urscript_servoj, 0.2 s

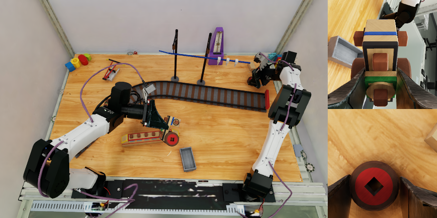R joints -22 146 124 -43 -45 -56, 561 -417 19, 54 56 -63, 71 -70 -1, 51. L joints -27 75 45 -1 59 -33, 202 31 202, 1 -97 -26, -50 -23 84, 31. Camera -178 10 953, 51 3 -86, 2 -100 -2
servoj([-0.3775, 2.5478, 2.1695, -0.7420, -0.7940, -0.9775]) # right
rq_move(105) # right
servoj([-0.4715, 1.3113, 0.7880, -0.0174, 1.0295, -0.5728]) # left
rq_move(164) # left

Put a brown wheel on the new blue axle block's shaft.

servoj([-0.3787, 2.4910, 2.1728, -0.7806, -0.7404, -0.9260]) # right
rq_move(142) # right
rq_move(199) # left
